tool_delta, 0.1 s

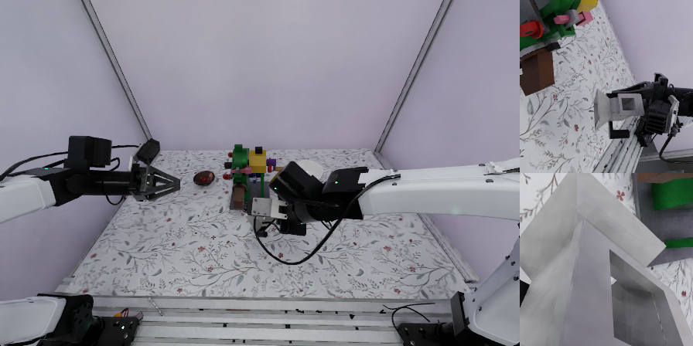R 48 458 325, -31 83 46, 11 -45 88, 14. L -223 349 349, 93 29 23, 37 -84 -40, 39. Camera 598, -1 67 74, 100 2 0

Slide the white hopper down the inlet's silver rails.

R566522499485519508486 L481510491499496482499
